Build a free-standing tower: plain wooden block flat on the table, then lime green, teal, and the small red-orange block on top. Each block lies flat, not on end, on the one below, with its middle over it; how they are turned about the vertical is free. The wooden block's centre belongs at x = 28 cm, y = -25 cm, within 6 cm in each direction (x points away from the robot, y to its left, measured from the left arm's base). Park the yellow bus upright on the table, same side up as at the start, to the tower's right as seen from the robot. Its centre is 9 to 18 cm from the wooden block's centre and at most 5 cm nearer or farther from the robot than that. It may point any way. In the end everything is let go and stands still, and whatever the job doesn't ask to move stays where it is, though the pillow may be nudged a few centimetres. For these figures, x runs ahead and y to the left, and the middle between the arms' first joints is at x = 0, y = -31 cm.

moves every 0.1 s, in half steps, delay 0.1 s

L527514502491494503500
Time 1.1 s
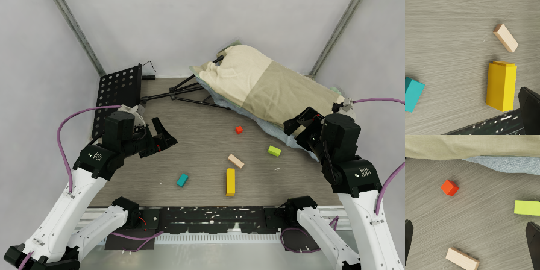C561 R570647334506547588582548469087 L461660329544567560584445499088

L554526504483488505500
L555524505483488505500
L558524514481480507491
L556510524484472504491
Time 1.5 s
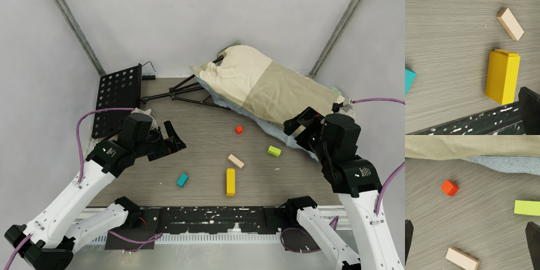C561 R570647334506547588582548469087 L468665326543573553586448503088

L570502524486470505493
L579510521482470504490
L576518521479468507490
L572520520479468507493
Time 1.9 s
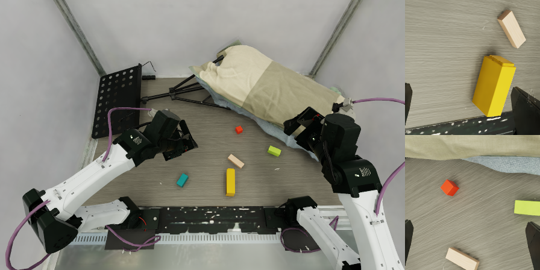C561 R570647334506547588582548469087 L480672329532583546588456519073

L573518518479470507490
L575522514479470507491
L575524511477472508494
L573528507476472509500
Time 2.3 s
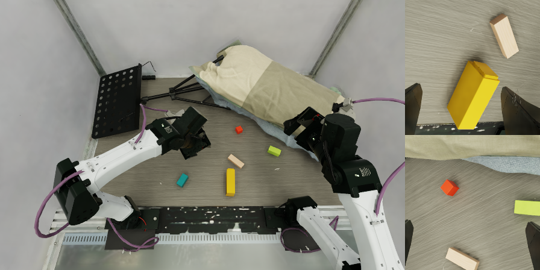C561 R570647334506547588582548469087 L492678331523590537586464535061

L571530507476472509500
L568532504474472511500
L565538501473474512500
L565540498472474511500
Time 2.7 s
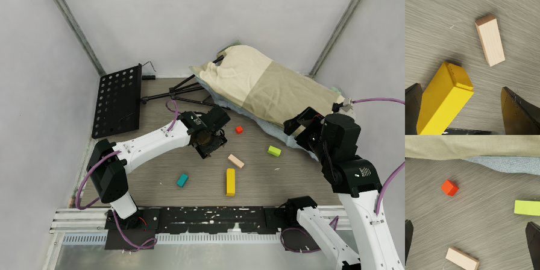C561 R570647334506547588582548469087 L505685333515595527583473549061

L565544493469476511500
L561550488469476511500
L554550484469478511500
L543548481469480511500
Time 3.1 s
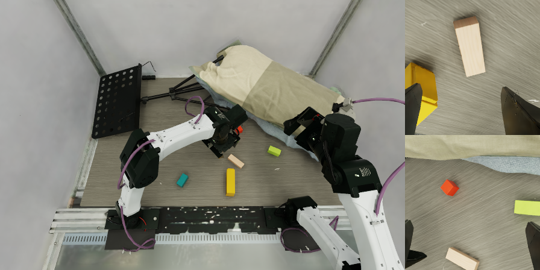C561 R570647334506547588582548469087 L517694336508598516577484561061

L530536479473484509500
L517528481477488508500
L509522480480490508500
L503520480483492508500
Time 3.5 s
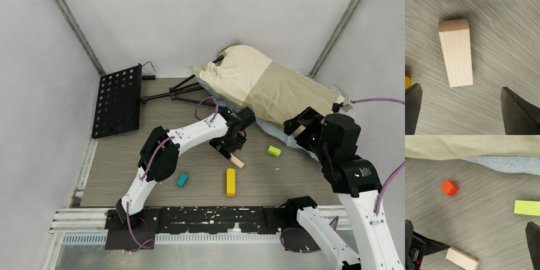C561 R570647334506547588582548469087 L522702336505600506573492568061

L503518483484492507500
L499516484487494507500
L500512486489494505500
L500510489489496505500
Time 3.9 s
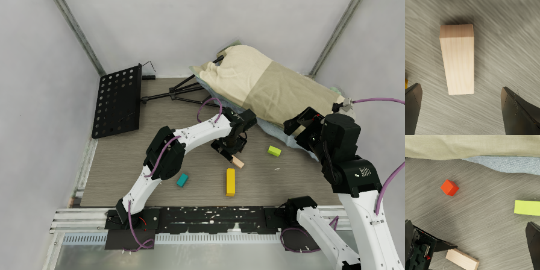C561 R570647334506547588582548469087 L524706335502600500570498571061

L500510489489496505500
L499508490490496504500
L495504489491496506500
L493498490494498506500
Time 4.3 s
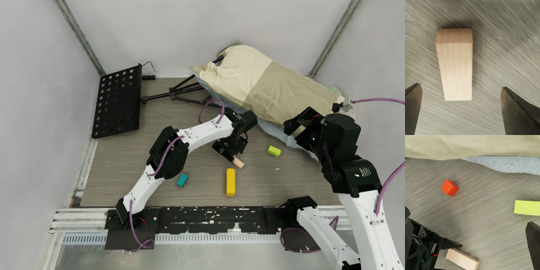C561 R570647334506547588582548469087 L525709334502600497569501572061

L493496490494498506500
L493494493496498504500
L492494491496498504500
L492494491496500504500
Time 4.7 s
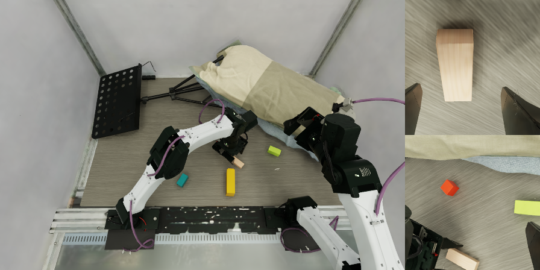C561 R570647334506547588582548469087 L525709334502600497569501573061

L493494493
L496496496
L497500497
L497502497
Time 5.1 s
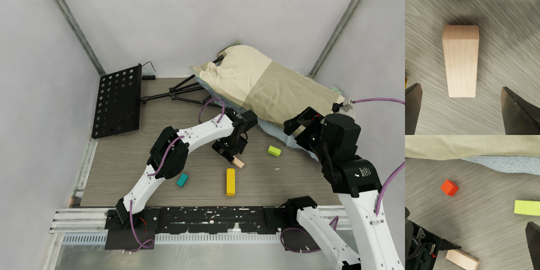C561 R570647334506547588582548469087 L524708333501600495568503573061

hold
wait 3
L504512499
L507520499
L510526499
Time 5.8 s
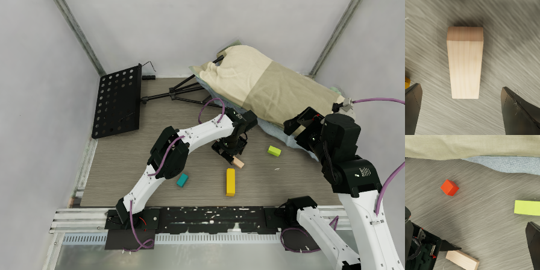C561 R570647334506547588582548469087 L524708333500600495568504573061

L510530499500502500500
L509528497501502499486
L509526497501502499486
L509524497503502497490
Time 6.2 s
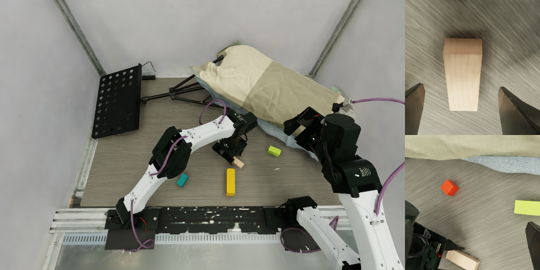C561 R570647334506547588582548469087 L524712333499600494568505573053

L506528494
L503526492
L503520494
L504514493
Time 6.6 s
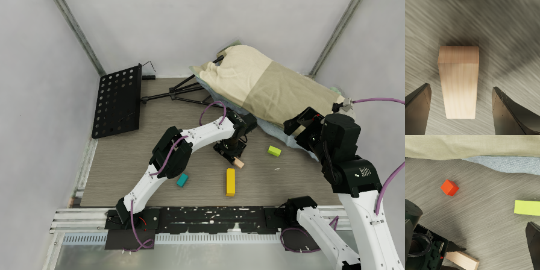C561 R570647334506547588582548469087 L525713334500600495568504573048

L503514494
L502514493
L502514493
L502510493
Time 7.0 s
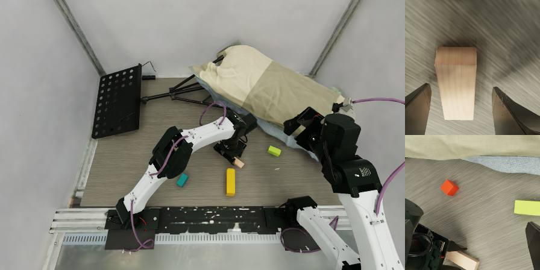C561 R570647334506547588582548469087 L525714333500600495568504573048

L501506496
hold
hold
hold
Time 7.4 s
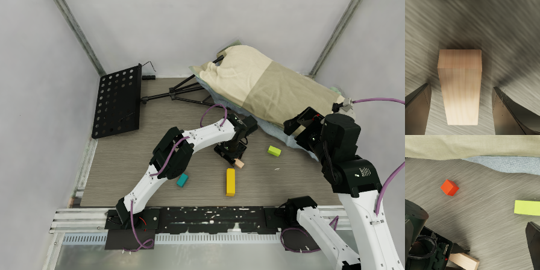C561 R570647334506547588582548469087 L525715332500600495569504572048

L500498503
L500498503
L499498501
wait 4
L499498501500500500465
L499498501500500500465
L499498501500500500476
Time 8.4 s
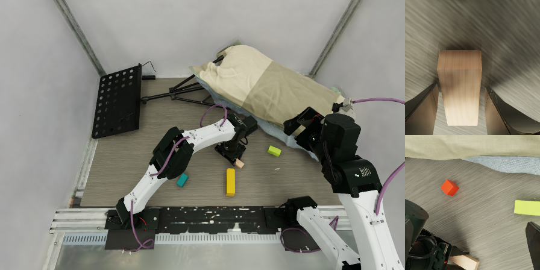C561 R570647334506547588582548469087 L525716332500600495569504572030

L499498501500500500490
L499498501500500500490
L499498501500500500490
L493470504
L486444505
L462432512500516500490
L443422522501532499490
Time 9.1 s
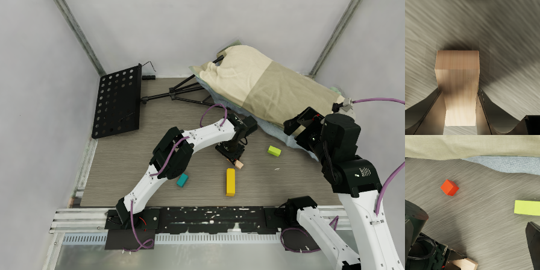C561 R570647334506547588582548469087 L524715332498600494569506572024

L450428523503530494490
L436440523503538494490
L423460516501546496490
L438476507500542500490
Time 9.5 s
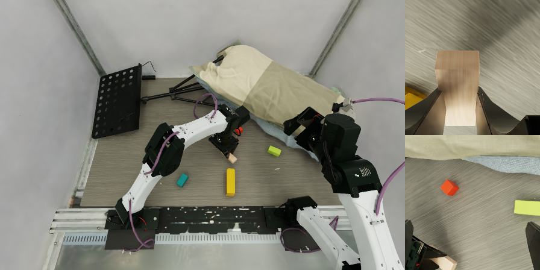C561 R570647334506547588582548469087 L518708337499600494575504566024

L437480516501546496490
L436480526504548493490
L446480519504542493490
L442482526507544490490
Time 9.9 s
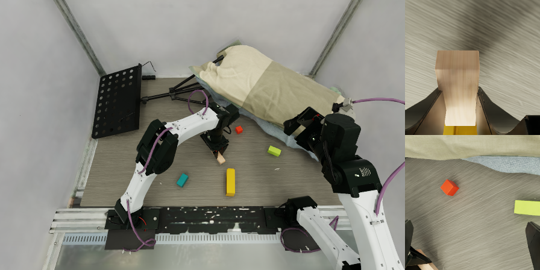C561 R570647334506547588582548469087 L505709337494599491587509548024

L441486532509550489490
L453488523507542490490
L456492526507542490490
L460496528509540489490
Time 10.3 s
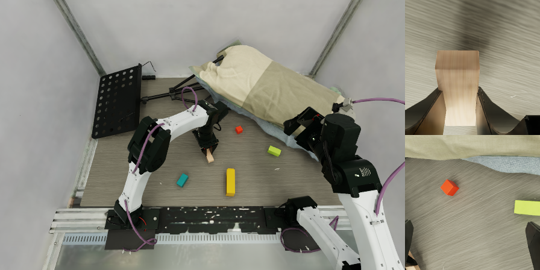C561 R570647334506547588582548469087 L495710340494599491594509532024

L457500525507540490490
L468494522507532490490
L481494524510526490490
L490494518510522490490
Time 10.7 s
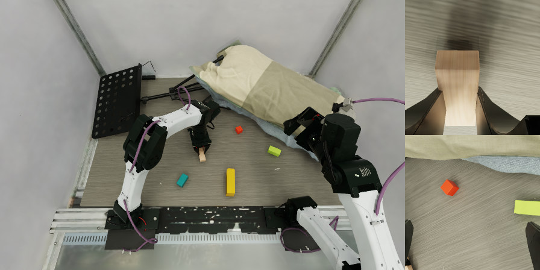C561 R570647334506547588582548469087 L488713342494599491598508519024

L491496517509518492490
L493496515509516492490
L493496518509512492490
L491496517507510493490
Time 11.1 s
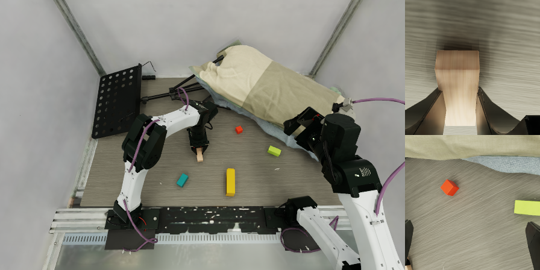C561 R570647334506547588582548469087 L486715342494599492599507512024

L491498517507510493490
L490502515506510494490
L490500513506508494490
L493500513504506496490
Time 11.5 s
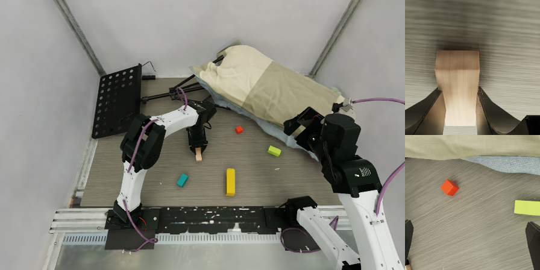C561 R570647334506547588582548469087 L485715343495600493599505509024

L493500513506504497490
L494500511
L494500511
L494500511
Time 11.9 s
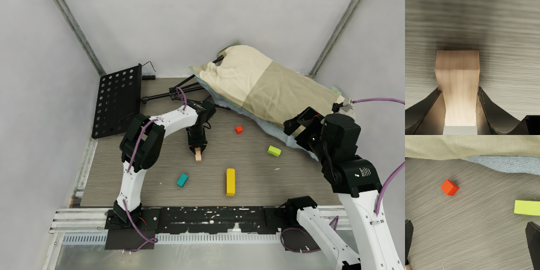C561 R570647334506547588582548469087 L485715343496600493600505507024

L496500510
L497500508
L498500507
L499500504
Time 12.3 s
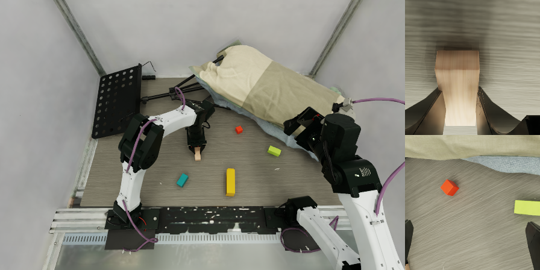C561 R570647334506547588582548469087 L484715344497600494600504506024

hold
hold
hold
hold
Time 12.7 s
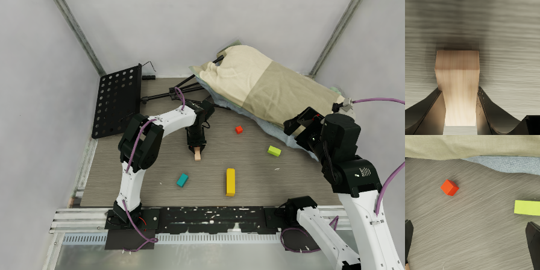C561 R570647334506547588582548469087 L484715344497600495600503506024

R501524507497502494500 L501498501500498500539
R501550513496504487500 L501498501500498500539
R502578520493506481500 L501496499499498499531
R508584526495510477500 L507496493
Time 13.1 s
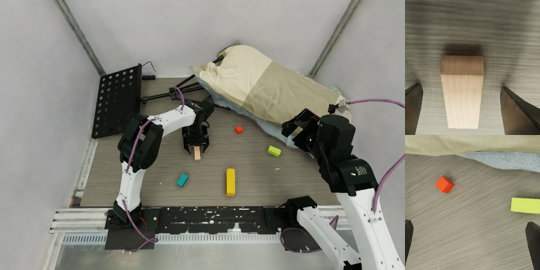C561 R569652334507550587583545468087 L483716345496600496600504507061

R515568530500512477500 L509494492
R516564534503514475500 L507472493
R518564536505514473500 L506450494
R516562534503514475500 L506436497
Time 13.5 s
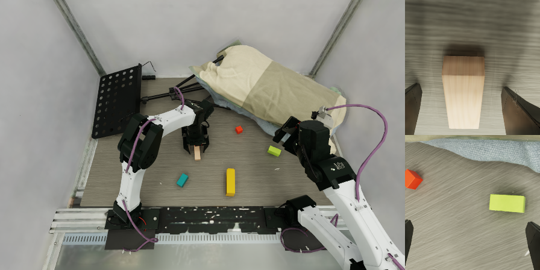C561 R568667337514554583587534464087 L483715345496600496600505507062

R518562533503514475500 L503410500500492497500
R515558533503514475500 L496392501500484497500
R514562531505512473500 L489380500499478496500
R514536526506510480500 L489408497497482497500
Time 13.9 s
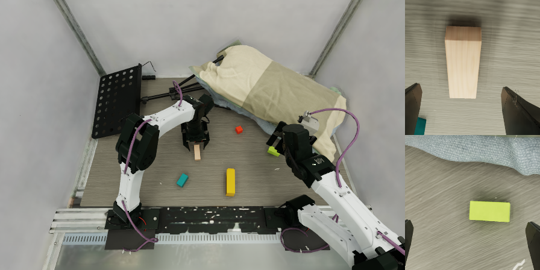C561 R569680340523555580589522460087 L484706346496600496600504509062

R515536524507510482500 L468420498496480499500
R514538526509512480500 L451430498494478500500
R512554524506512477500 L439426506494474500500
R511560520503510477500 L428430514497472497500
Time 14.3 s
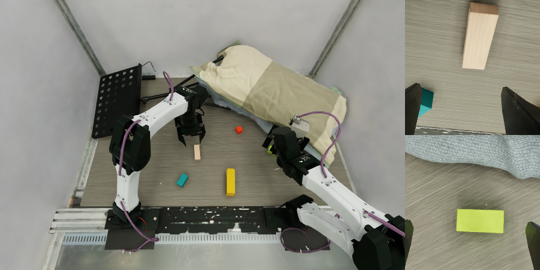C561 R569690343530555578589513457087 L478696348496600496598505518062

R514552517505510479500 L423440518499474496500
R512540516507510482500 L418456516499474496500
R510512519513510487500 L445470506497484497500
R510498516511508492500 L443484505497486497500
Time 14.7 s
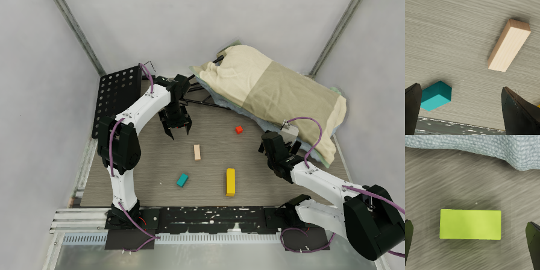C561 R570702343537555575589502455087 L465689353497600497594504534062

R511488509511508495500 L443494502496488499500
R511488506509506494500 L439498503494488497500
R513492502506506494500 L440496507497488497500
R513494499504504496500 L453496506499490496500
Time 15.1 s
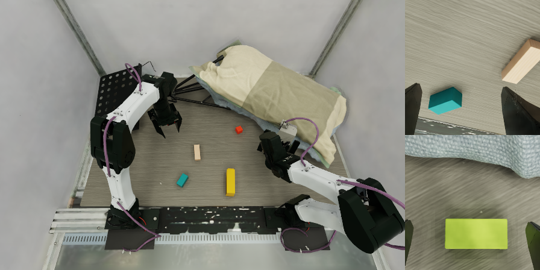C561 R570702345538552576589502454087 L455690355497600495591505542062

R511496497503504494500 L469496502499496496500
R507496499 L477496502501498496500
R503494500 L483496503501498496500
R500496500 L484498501
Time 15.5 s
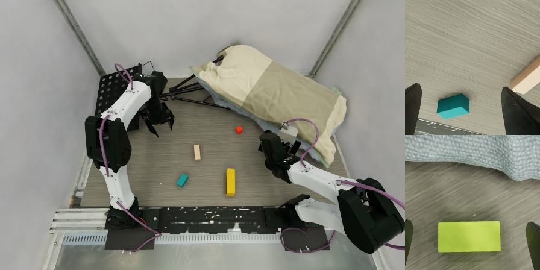C561 R571702345541551576588501452087 L449690356497600494588505547062

L484496504
L486496503501500496500
L486496503501498496500
L490496501
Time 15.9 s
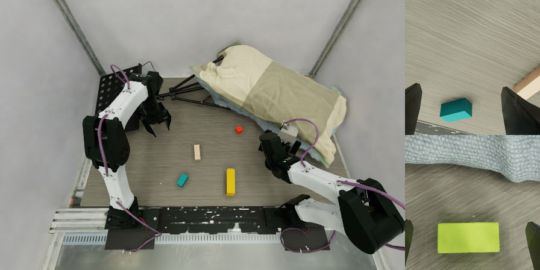C561 R571701345541550576588501452087 L446691357497600494587505549062

L496496499
L501494499
L504494496
L504494496
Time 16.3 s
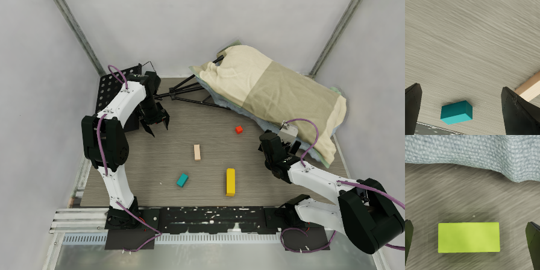C561 R571701345541550576588501452087 L444691358498600494586505550062

L504494496
L503494497
L503492500
L503496500
hold
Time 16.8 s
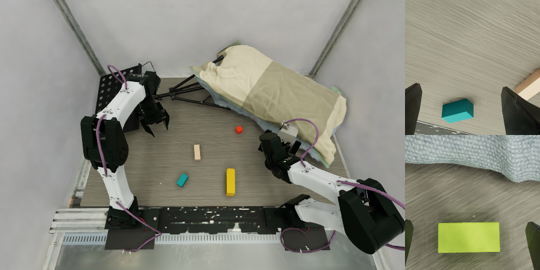C561 R571701345541550576588501452087 L445691357498600494587504549062

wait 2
R499522499
R496544499
R497560497
R499564499
